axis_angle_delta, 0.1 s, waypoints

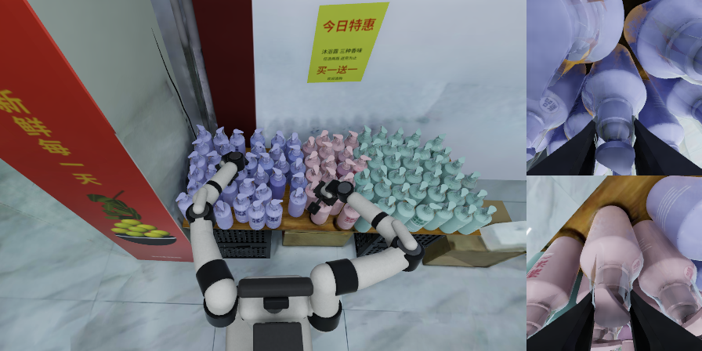R 441 -262 199, 15 -15 -98, 70 72 0, 32. L 547 186 196, -8 7 -99, -80 -59 2, 32. Camera -126 30 1308, 53 -1 -85, -2 -100 0

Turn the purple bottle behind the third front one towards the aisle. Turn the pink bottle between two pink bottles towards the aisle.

right position: 0.4 -0.7 0.6; rotation: 0.00 -0.02 1.00 32.9; gripper: 2.1
left position: 0.3 -0.6 -0.1; rotation: -0.05 -0.21 0.98 4.1; gripper: 2.2
